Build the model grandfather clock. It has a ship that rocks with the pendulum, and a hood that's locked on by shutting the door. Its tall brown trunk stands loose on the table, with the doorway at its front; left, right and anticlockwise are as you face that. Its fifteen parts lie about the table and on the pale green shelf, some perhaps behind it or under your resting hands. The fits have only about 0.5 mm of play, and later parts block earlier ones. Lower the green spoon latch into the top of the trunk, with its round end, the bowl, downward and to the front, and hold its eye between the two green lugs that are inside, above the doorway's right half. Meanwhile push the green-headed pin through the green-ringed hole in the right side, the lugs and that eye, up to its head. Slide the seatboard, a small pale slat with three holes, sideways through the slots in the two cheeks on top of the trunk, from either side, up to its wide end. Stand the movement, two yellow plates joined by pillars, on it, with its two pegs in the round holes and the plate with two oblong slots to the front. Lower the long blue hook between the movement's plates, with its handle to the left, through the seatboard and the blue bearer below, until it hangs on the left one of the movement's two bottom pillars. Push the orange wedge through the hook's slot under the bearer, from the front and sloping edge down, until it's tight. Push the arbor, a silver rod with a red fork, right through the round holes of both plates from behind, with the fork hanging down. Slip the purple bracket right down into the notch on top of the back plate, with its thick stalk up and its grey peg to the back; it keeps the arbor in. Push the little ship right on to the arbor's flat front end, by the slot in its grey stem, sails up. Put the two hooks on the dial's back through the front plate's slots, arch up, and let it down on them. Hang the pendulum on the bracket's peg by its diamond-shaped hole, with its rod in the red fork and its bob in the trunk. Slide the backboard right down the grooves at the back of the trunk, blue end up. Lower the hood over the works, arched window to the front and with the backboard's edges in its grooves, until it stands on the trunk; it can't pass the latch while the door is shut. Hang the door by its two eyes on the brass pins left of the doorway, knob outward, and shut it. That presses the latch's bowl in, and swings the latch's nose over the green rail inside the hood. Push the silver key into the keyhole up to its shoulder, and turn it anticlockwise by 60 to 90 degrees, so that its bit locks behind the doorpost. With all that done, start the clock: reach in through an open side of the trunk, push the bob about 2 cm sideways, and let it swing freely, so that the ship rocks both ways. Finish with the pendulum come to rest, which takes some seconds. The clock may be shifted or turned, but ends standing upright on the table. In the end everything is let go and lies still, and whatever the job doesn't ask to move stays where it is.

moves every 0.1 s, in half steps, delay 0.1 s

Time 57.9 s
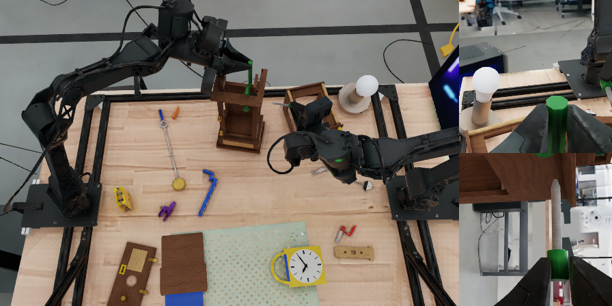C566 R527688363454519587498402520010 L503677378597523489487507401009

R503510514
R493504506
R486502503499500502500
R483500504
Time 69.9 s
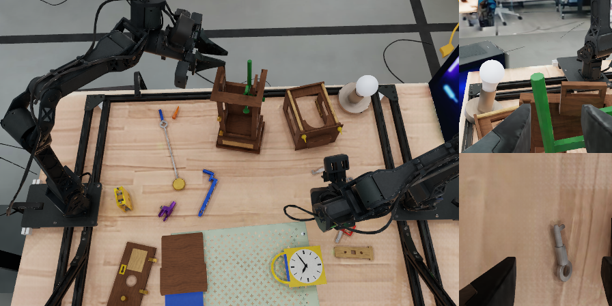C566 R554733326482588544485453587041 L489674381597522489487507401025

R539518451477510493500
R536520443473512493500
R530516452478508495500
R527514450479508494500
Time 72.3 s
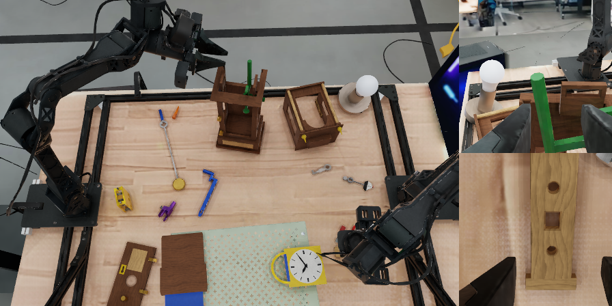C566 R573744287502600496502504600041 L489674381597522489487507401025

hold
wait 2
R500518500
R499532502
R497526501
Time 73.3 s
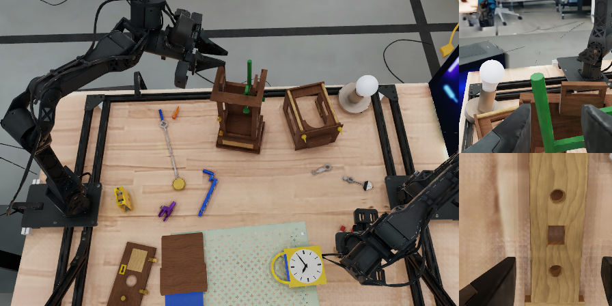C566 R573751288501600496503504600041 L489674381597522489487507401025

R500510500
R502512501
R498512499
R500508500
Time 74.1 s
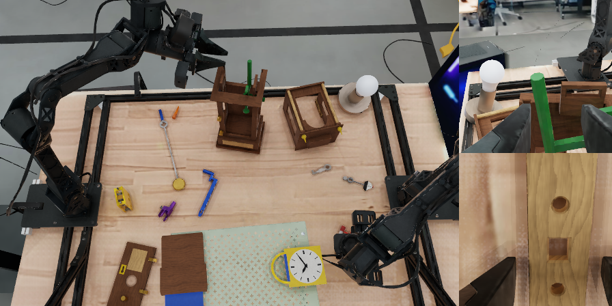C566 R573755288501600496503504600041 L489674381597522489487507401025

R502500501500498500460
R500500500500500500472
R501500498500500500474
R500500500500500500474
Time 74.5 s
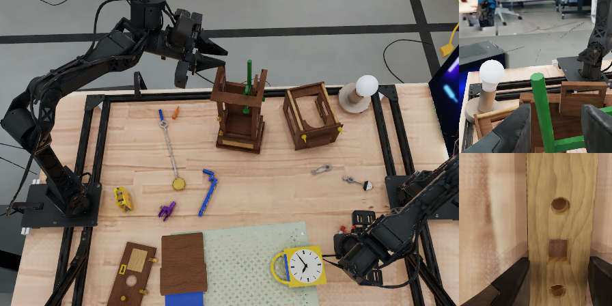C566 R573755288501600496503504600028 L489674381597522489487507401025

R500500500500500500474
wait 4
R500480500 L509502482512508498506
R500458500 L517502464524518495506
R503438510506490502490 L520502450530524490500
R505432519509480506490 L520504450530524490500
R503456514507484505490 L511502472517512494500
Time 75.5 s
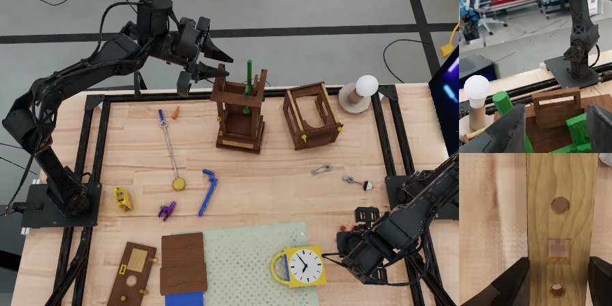C566 R573746289500600498500502600028 L492675374596521480476522406030

R496472516506480507490 L511504468517514494500
R489472521509472510490 L514508456523520492500
R479462526513464512490 L520512441528524490500
R471460525513464510490 L518514440528524490500
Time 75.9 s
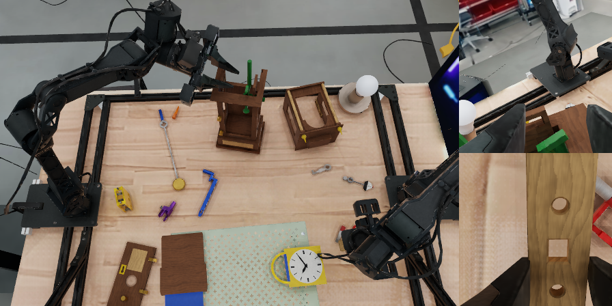C566 R571738293494600505479494598028 L495677365593519469464540416030

R467458523511464509490 L517516438527526492500
R467458523514464508490 L516518435527526492500
R466456525515464506490 L515518437526526489500
R468456526515464506490 L515520441526526489500
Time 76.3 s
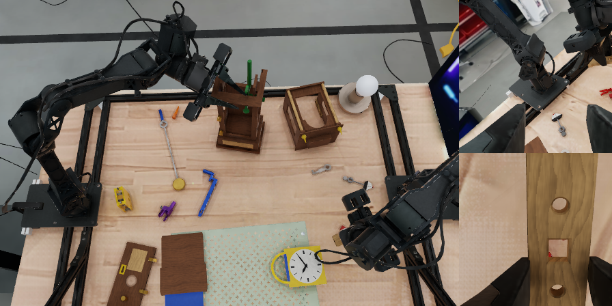C566 R564729297487599511456485588028 L498680353588520457454557432030

R468456526515464506490 L515524441526526489500
R469456524516464504490 L517524442528524490500
R465456523516464504490 L516524444529524488500
R464458520514464503490 L517526448528524490500
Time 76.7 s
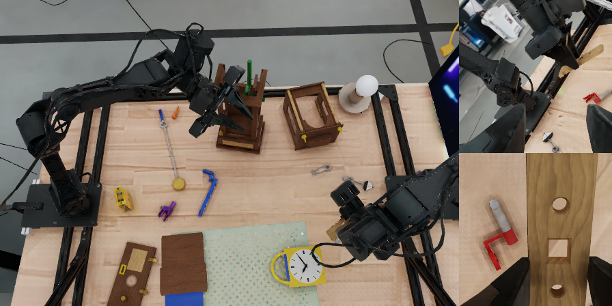C566 R558721302481597516436475572028 L502685342580523445448571453030

R462458515512464503490 L516530450528524490500
R461460512513464501490 L516530450526524489500
R456462508512462503490 L517530448527524487500
R451462504510462502490 L515530448527524487500
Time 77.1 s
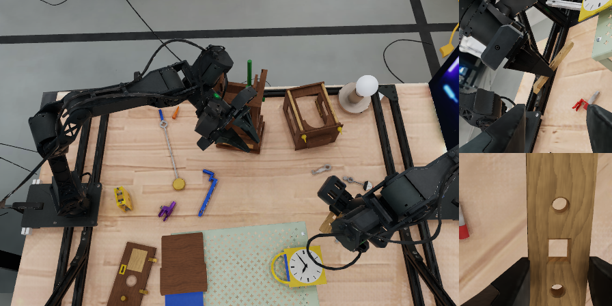C566 R549713304476595518420470552028 L505691333572528437448582477030

R448466501510462502490 L512528449527524487500
R444468499509462504490 L512526449527526487500
R441472496510462506490 L511526451527526487500
R439474495510462506490 L510526450527526487500
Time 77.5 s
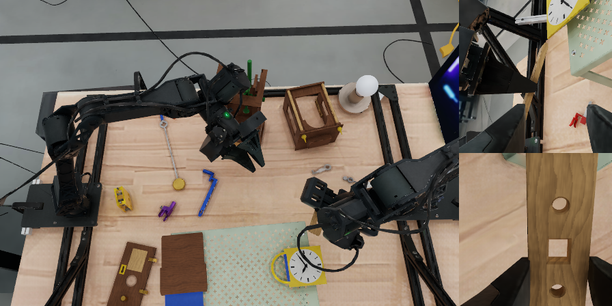C566 R540707304470594517411466530028 L508695324564533431453588499030

R436476493512462507490 L506514470516516493500
R435476491512462507490 L502504490505504498500
R437480490512466507490
R447486492510472506490
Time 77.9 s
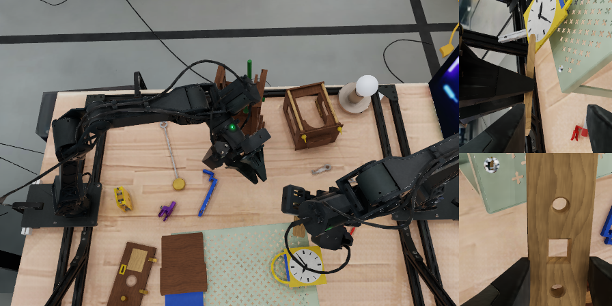C566 R526703302461591515408460500028 L509698319559537428457589511030

R458490492509478506490
R476494495505488504490
R480494496503490503490
R479494498503490503490
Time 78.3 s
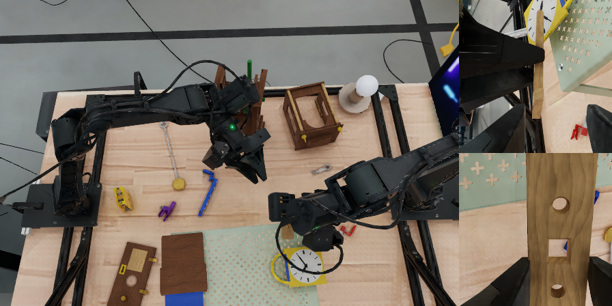C566 R520702300457589514410458489028 L509698319559537428456589511030

R478494495505488504490
R484494498504492502490
R486496497504494502490
R488496497502494501490
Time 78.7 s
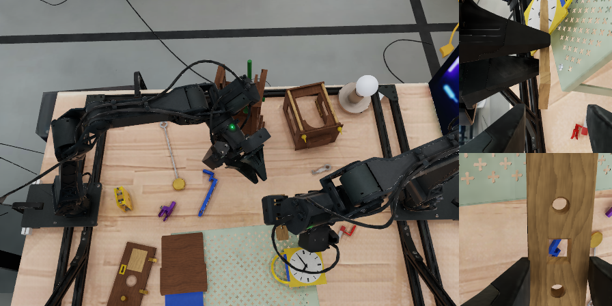C566 R516701300455588514411457482028 L509698319559537428457589511030

R490498498502494501490
R490498498501494503490
R490498498501494503490
R493498497
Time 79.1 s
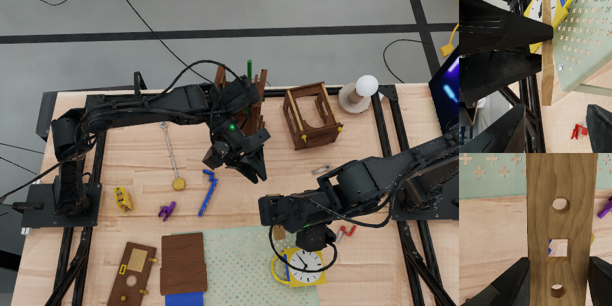C566 R514700300453587513413456478028 L509698319559537428457589511030

R496500498
hold
hold
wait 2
L511506489501500498487
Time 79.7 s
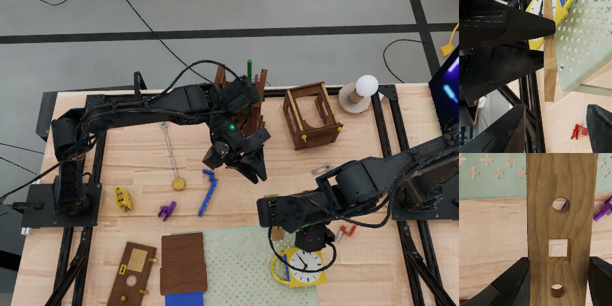C566 R514700300453587513413456477028 L509698319559537428457589511030

L520512478501502498487
L515510484500502500492
L513510488
L514508486
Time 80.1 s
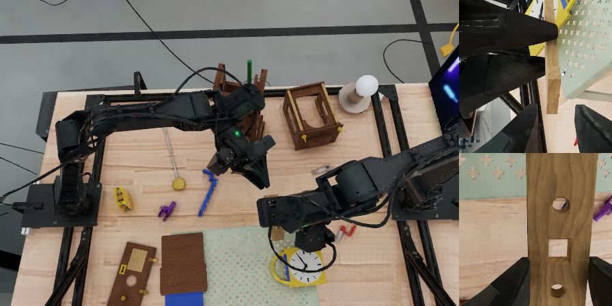C566 R514700300453587513413456477028 L512699316558537428457590512018

L515510484499500497500
L512508487
L509508493
L507508492
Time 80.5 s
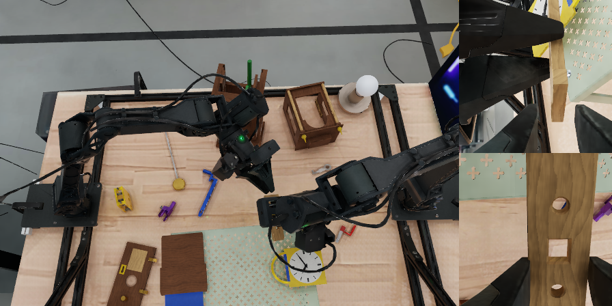C566 R514700300453587513413456477028 L515701313559536428459590511018

L505506493
L505506493
L506506491
L507506494
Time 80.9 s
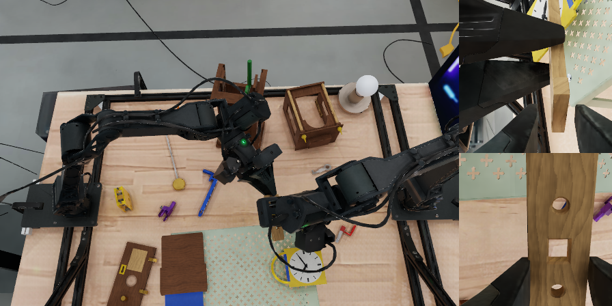C566 R514700299453587513413456477028 L516702312559536428459590511018

L503504497499500502482
L501502498500500500482
L500500500500498500493
L500500500500500500495
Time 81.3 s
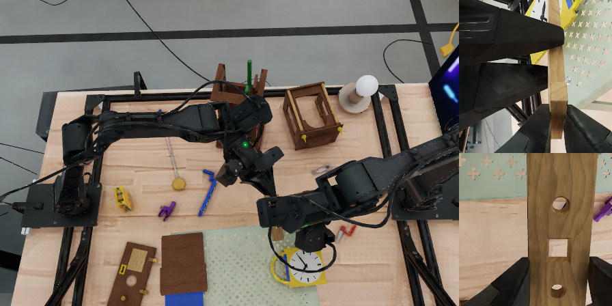C566 R514700299453587513413456477028 L516703311559536427458590511007

L501500503500500500495
L501498503500500500495
hold
hold
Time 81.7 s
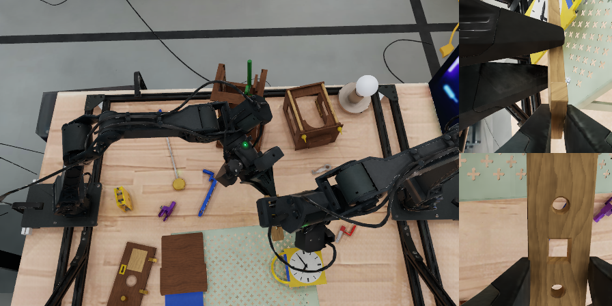C566 R514700300453587513413456477027 L516703311559536428458590511006

hold
hold
R500498500502500501514
R500498500502500501511
R500500500500500500510
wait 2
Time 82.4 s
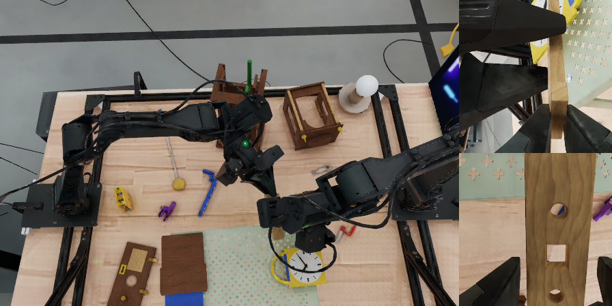C566 R514700300453587513413456477038 L516702311559536428458590511006

hold
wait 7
R512482498
R521464496
R521452511493502506500
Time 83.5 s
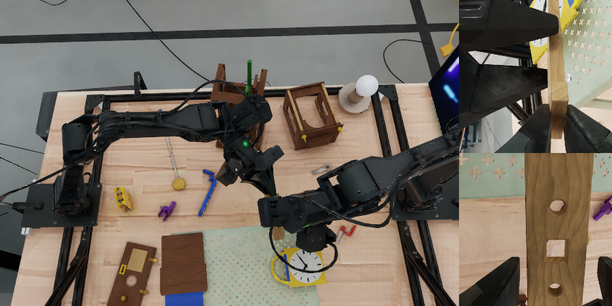C566 R515698299453587513413456477038 L516702311559536428458590511006

R516452530486502514500
R503464551480504522500
R493478560476504527500
R492490553478504523500 L491494527501490498495
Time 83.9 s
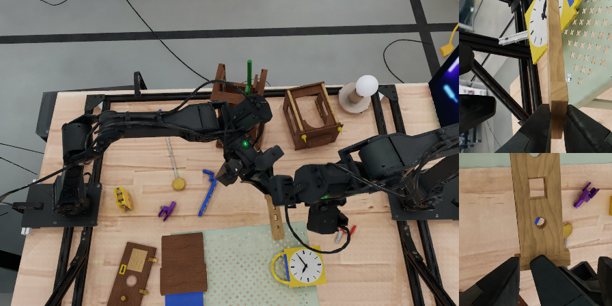C566 R516689308442581504419442487038 L516702311559536428458590511006

R494492541480504518500 L484488556504480495495
R495494533481502514500 L479486573505474493495
R497496523487502510500 L487490549502482496495
R499500523487502510500 L482486544500484494495
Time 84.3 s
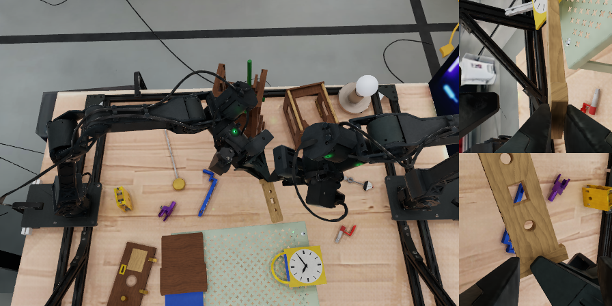C566 R515688315433574495426433497038 L513700323569535437460591507006

R500498528485502511500 L475480552501480492495
R499496534480502513500 L469476567502476490495
R499498523487502510500 L478482543500484494495
R500496522487502510500 L474480537500486494495
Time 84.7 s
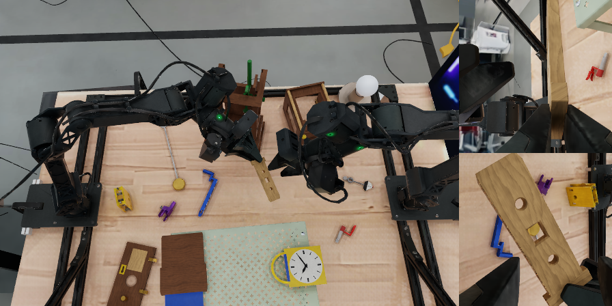C566 R515687321427568488432427506038 L508696333579532447465593503006

R498496525485504511500 L466472542500482489495
R500494532481504514500 L458464556501478487495
R500498522487502510500 L472476536501486492495
R498496521487502510500 L471478536501486492495
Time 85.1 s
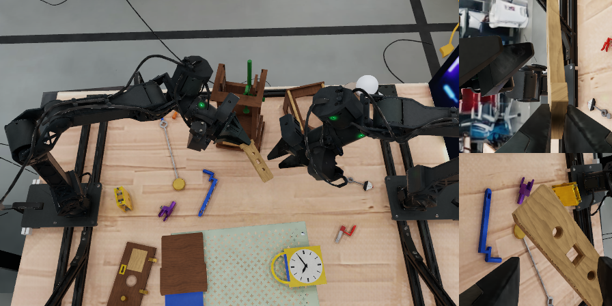C566 R515686326422561484437424514038 L502691341586527456470595500006

R497492524484504513500 L460476540501484487495
R495492533481504514500 L451468551500480485495
R496494520487502510500 L468478532500486489495
R496494520487502510500 L466480531502486490495
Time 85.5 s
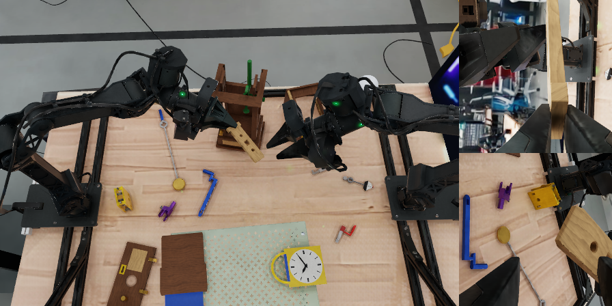C566 R514684331416551480445420525038 L494685350593519467479598498006

R496494526484504513500 L455482538503482488495
R495490535481504516500 L444476547502478486495
R496494520487502510500 L464484531500484489495
R495494522487502510500 L463486528502486490495
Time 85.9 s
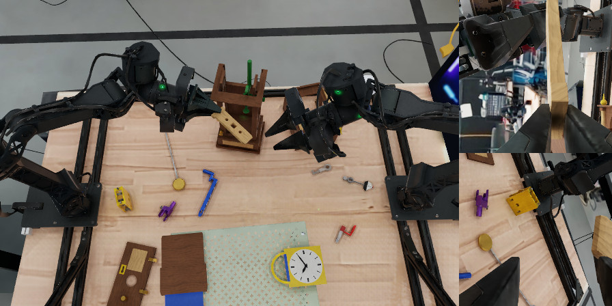C566 R513682337412541477453419536038 L485681358597511479488599497006

R496494526482504512500 L450486534503482488495
R495490535479504515500 L438482542503476486495
R498488538479504515500 L436484536504476484495
R500488543479504515500 L434486534507476483495
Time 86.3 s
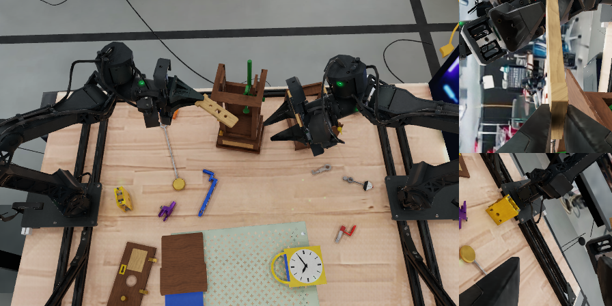C566 R512680343408529475462420547038 L474678364600502493497600499006

R502490544478504513500 L437488528506478485495
R504490549475504514500 L445498540505474489495
R508488559472506515500 L451508551506470491495
R506490548480506511500 L463510543505476493495
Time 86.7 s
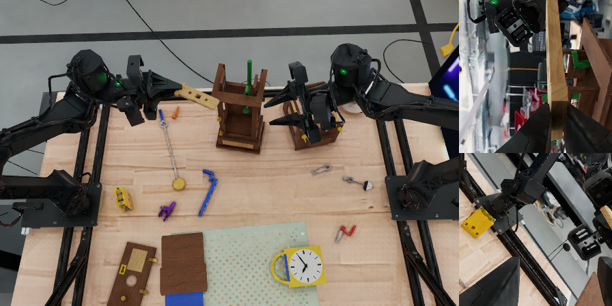C566 R512677354404515476473426562038 L462677373599494511506600504006

R508490551479506509500 L475518546503476497495
R510490556479506509500 L482526555502474501495
R511490558477508508500 L484528556501474503495
R505496530488504504500 L491516533501484503495
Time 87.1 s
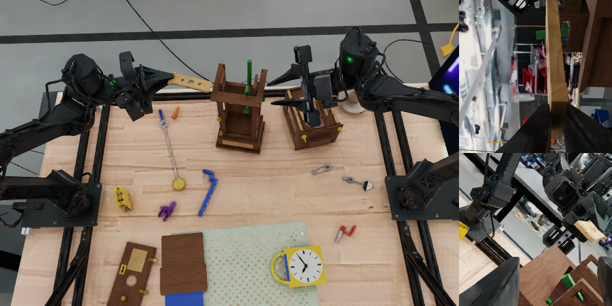C566 R514675365402505479481435573038 L457681383596493527505600507006

R507496526490504503500 L503508514500492500495
R510496528490502504500 L510504506500494500495
R510494530490504504500 L512506507
R507496525490502503500 L510504506502496501495
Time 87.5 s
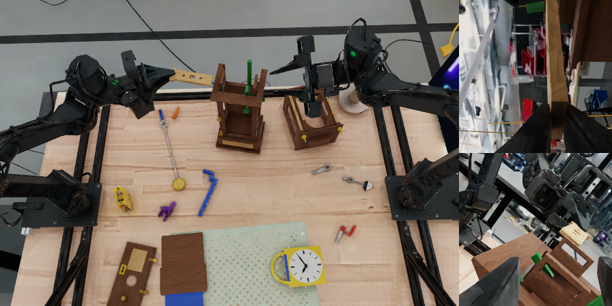C566 R515674370402502481484439578038 L458682385595493531505600507006

R506500517493502501500 L506502507
R506498517495502502500 L505500504500496500495
R504498512 L505502504
R503498510495502502500 L505502504
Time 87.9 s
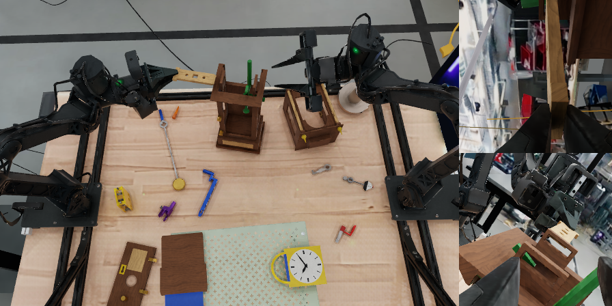C566 R517674374402500483486443581038 L460683386594494534504600507006

R503498510 L503502503
R504500510 L503500503500498500495
R504500510497502501500 L504500502
R501500507
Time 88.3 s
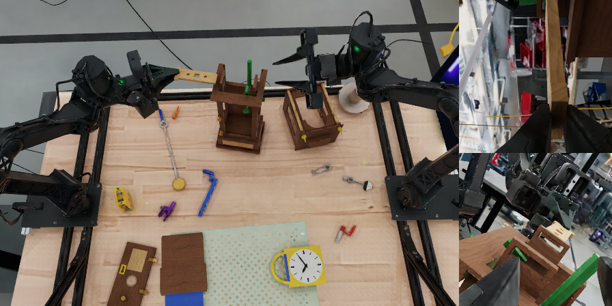C566 R517673376401498484488444582038 L460684386594494534504600507007

hold
hold
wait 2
L499496502500498500495
L499494502
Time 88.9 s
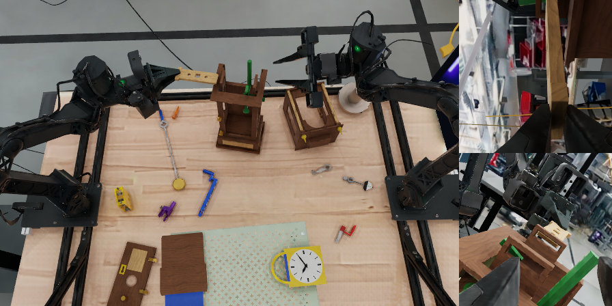C566 R517673376401498484488445583038 L460684386594494535504600507007

L504496500
L510498497
L517498496
L523498496
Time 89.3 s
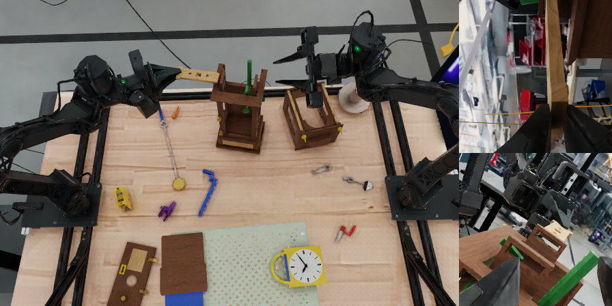C566 R517674376401498484488445583038 L462683386593494535503600507007

L530500495
L533498494
L535498493
L537498493
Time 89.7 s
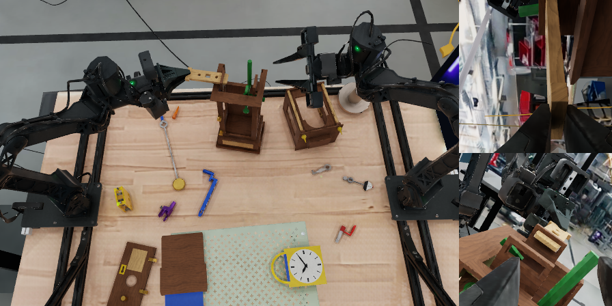C566 R517674376401498484488445583038 L468683385593494535503600507007

L537498493
L535498493
L535498493501500498495
L535498493
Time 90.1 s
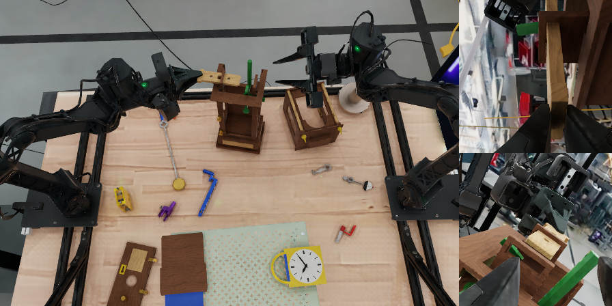C566 R517674376401498484488445583038 L475683384593494535503600507007

L523500496
L520498497
L520498497
L521498496
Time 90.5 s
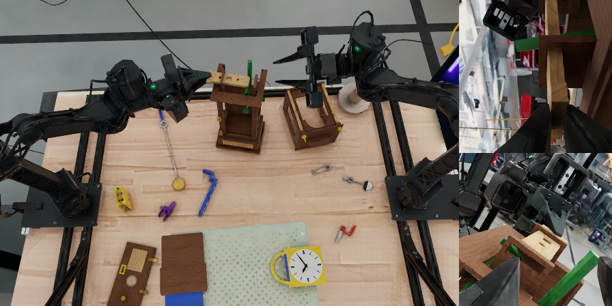C566 R517674376401498484488445583038 L481683382594494535504600508007

L512500498
L510500497
L512500498
L512500498
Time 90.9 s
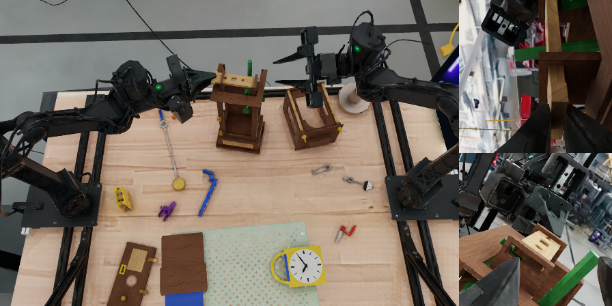C566 R517674376401498484488445583038 L483683382593494535503600508007

L510498497
L510500497
L509498499
L509500499
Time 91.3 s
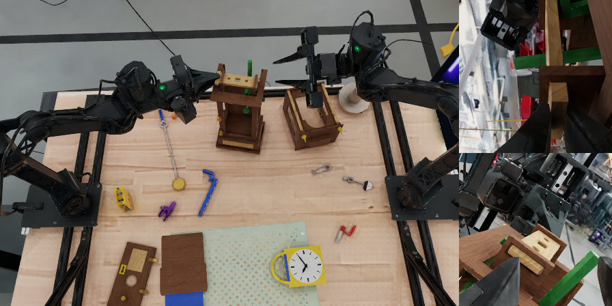C566 R517674376401498484488445583038 L485683382593494535503600508007

L504498500
hold
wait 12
L501500498500500500514
L501502498498500499507
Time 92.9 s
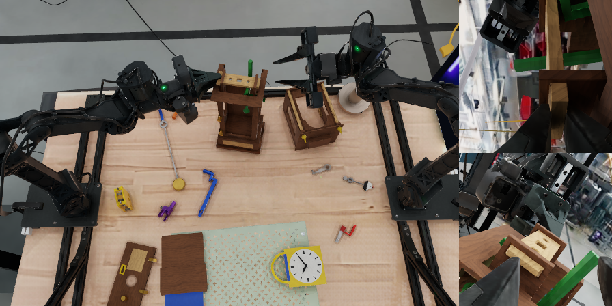C566 R517674376401498484488445583038 L485683382593494535503600508008

L500500500
hold
hold
hold
